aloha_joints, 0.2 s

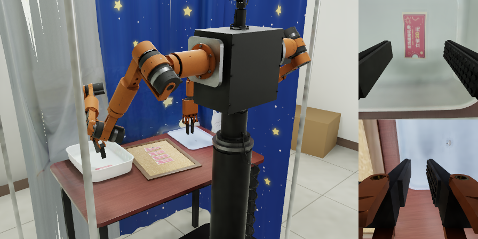R joints 144 -84 -116 -63 26 111 33, 502 -220 88, 0 0 -100, -20 -98 0, 19. L joints -123 -82 121 -77 -32 98 66, 556 304 89, -1 -16 -99, -99 11 0, 62. Camera -815 964 804, 72 -60 -34, -64 -77 0
[-2.155, -1.424, 2.118, -1.336, -0.562, 1.713, 1.152, 0.85, 2.513, -1.475, -2.024, -1.092, 0.446, 1.936, 0.571, 0.27]

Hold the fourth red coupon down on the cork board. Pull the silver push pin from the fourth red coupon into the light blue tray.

[-2.126, -1.424, 2.055, -1.471, -0.662, 1.781, 1.129, 0.30, 2.505, -1.575, -2.020, -1.076, 0.379, 1.940, 0.614, 0.28]
